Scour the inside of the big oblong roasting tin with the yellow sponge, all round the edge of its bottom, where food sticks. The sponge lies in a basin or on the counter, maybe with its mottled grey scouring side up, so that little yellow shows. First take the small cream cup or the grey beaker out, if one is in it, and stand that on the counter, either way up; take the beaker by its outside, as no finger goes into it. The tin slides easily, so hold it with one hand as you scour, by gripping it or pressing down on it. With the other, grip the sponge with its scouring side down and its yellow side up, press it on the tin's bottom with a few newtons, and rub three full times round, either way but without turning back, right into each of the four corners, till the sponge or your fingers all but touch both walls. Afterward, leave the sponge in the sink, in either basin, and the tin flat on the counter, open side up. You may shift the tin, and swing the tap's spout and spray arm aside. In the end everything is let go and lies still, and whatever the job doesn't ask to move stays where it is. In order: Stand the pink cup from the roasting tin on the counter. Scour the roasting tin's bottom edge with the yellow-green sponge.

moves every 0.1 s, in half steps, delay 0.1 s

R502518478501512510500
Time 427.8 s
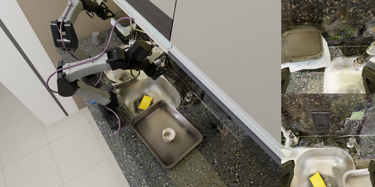C556 R523665405570557544552502415090 L452662515572553545551502414090

R505536456500526519500
R511564418501546533500
R515586393503562546500
R517602375504572551500
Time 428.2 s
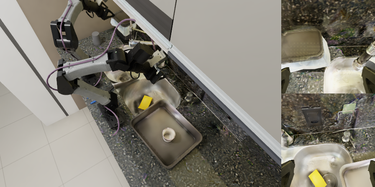C556 R525670395571564531536507407090 L452662515572553545551502414090

R516608372505574554500
R513606373507574551500
R510600373508574549500
R509596375509572547500
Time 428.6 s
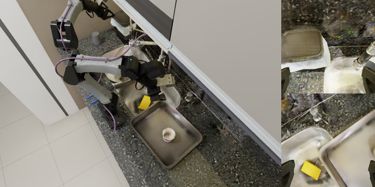C556 R529685376559580510500513401090 L452662515572553545551502414090

R509594375509572547500
R511588376508568545500
R514578375506566541500
R512564393506556534500
